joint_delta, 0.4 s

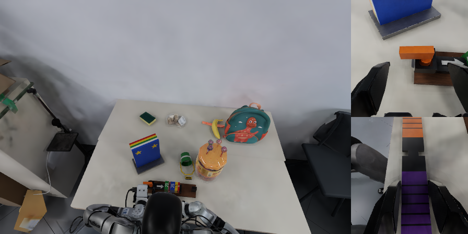R joints -15 -53 37 -38 16 31 40, 140 -19 10, -1 77 -63, 100 0 -1, 30. L joints -38 66 -77 -58 -65 -5 89, 222 113 76, 85 1 -53, 3 -100 3, 67. Camera -78 -38 1030, 64 3 -77, 8 -100 3

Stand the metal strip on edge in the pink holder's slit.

R550435375426603535516470 L500500500500500500500501
